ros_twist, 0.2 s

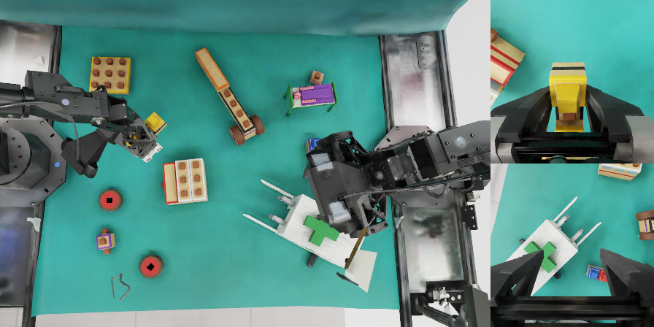R -96 -159 279, -13 41 -90, 95 30 0, 65. L 50 188 79, 2 -8 -100, 70 71 -5, 31. Camera -145 -12 826, 18 -5 -98, 0 -100 5

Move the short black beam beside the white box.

right_twist: {linear: {x: 0.000, y: -0.005, z: 0.000}, angular: {x: 0.00, y: 0.00, z: 0.00}}
right_gripper: {position: 0.065}
left_twist: {linear: {x: -0.044, y: -0.120, z: 0.082}, angular: {x: -0.14, y: -0.02, z: -0.27}}
left_gripper: {position: 0.000}
